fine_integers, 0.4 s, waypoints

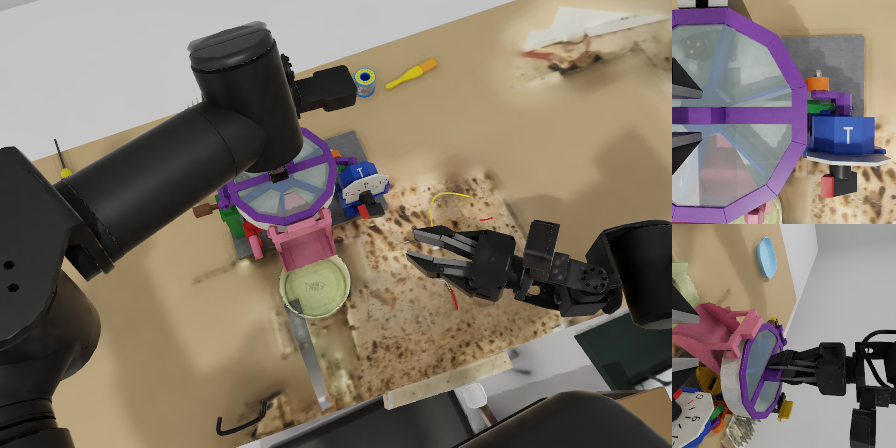R 308 -150 207, 67 70 -25, 72 -69 1, 27. L 516 -5 192, 1 -2 -100, -100 3 -1, 26. Camera 167 39 822, 33 -14 -93, -38 -92 0
30769,-14998,20743,-19855,-8546,-15504,2662,51630,-495,19171,21785,-22488,384,2581

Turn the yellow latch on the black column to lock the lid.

30823,-15078,20850,-19868,-8540,-15500,2618,51630,-495,23171,21809,-22466,483,2522
